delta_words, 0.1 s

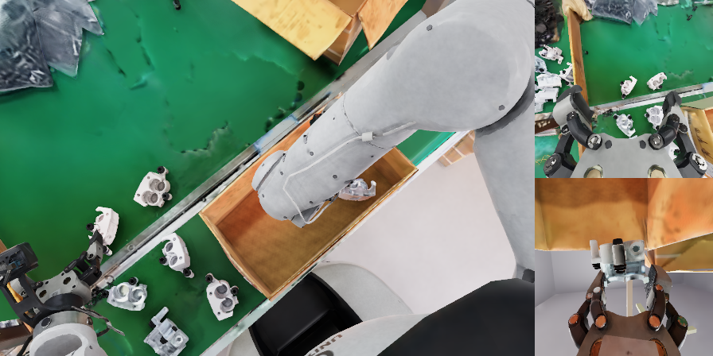R 157 750 280, 50 59 63, -78 -1 62, 73. L -342 709 35, -38 57 72, 87 -3 49, 120. Camera 958, 0 98 22, 100 0 0

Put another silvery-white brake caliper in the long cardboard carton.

R right 6 down 49 away 3 tipright 1 close 40
